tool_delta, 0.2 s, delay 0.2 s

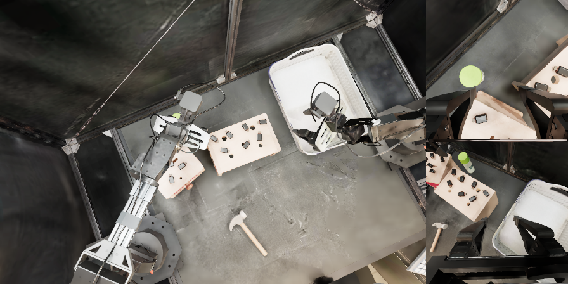R 260 883 208, -59 76 29, 54 9 84, 60. L -68 893 194, 17 91 38, 93 -2 -36, 60. Camera 1058, 0 99 17, 100 0 0

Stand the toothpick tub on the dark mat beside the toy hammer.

L505440538506482485500
